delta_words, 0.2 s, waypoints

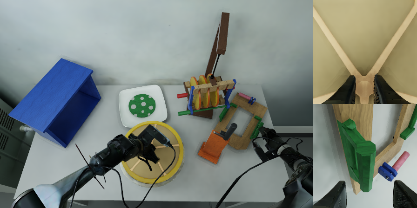R 458 873 366, -14 56 82, -56 -72 40, 41. L -39 789 273, 31 90 32, 71 0 -70, 15. Camera 944, -2 86 51, 100 2 0

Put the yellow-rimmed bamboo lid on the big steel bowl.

R right 0 tipaway 0 open 1 L left 2 down 13 near 2 tipnear 1 tipleft 1 close 15
